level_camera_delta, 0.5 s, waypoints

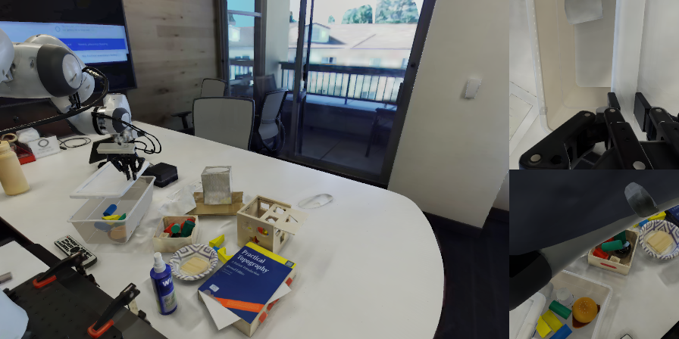R -518 525 1023, 1 100 0, -100 1 -1, 21. Camera 658, 0 43 90, 100 0 0

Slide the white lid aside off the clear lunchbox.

R500503503500501500520
